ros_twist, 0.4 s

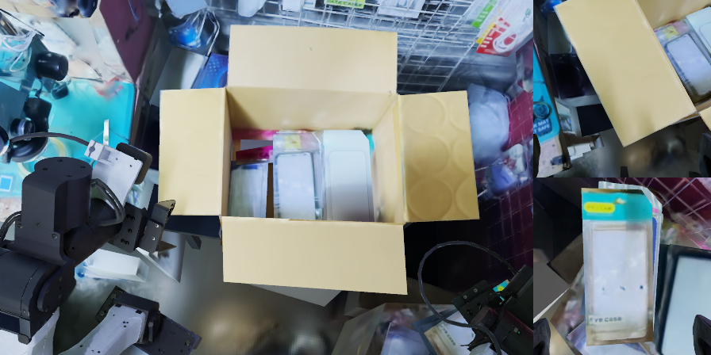R 317 -334 154, 28 -28 -92, -50 -86 11, 90. L 174 255 389, 68 6 -73, 8 -100 -1, 98. Camera 69 -15 1054, 30 17 -94, 49 -87 0

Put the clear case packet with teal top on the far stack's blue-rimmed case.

right_twist: {linear: {x: 0.000, y: -0.001, z: -0.004}, angular: {x: 0.01, y: 0.00, z: 0.00}}
right_gripper: {position: 0.090}
left_twist: {linear: {x: 0.000, y: 0.000, z: 0.000}, angular: {x: 0.00, y: 0.00, z: 0.00}}
left_gripper: {position: 0.098}
